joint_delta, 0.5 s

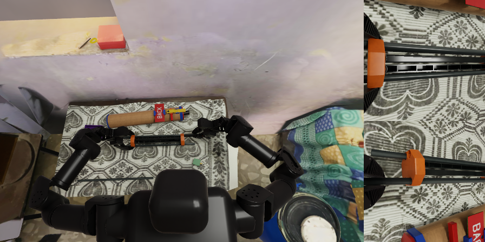R joints -36 -52 51 -114 -16 37 57, 399 -97 53, 0 63 -78, 100 -1 -1, 12. L joints -17 70 -33 -106 12 15 -65, 376 270 35, 0 -53 -85, -100 1 -1, 68. Camera 72 -13 1153, 35 -1 -94, -4 -100 -1

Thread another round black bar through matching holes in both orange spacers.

R494518507496505518495488 L500500500500500500500483
